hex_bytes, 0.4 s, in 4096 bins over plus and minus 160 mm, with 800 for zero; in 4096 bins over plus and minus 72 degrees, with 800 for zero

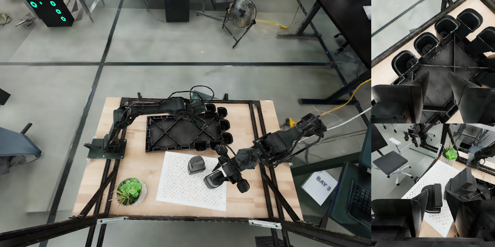R 129 640 78, -65 70 -30, -45 -4 89, 36. L 45 797 423, 28 90 34, 76 1 -65, 37. Camera 941, 0 90 43, 100 0 0

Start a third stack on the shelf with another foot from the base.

81E8037BF8008048010CE8008008008008008008CA
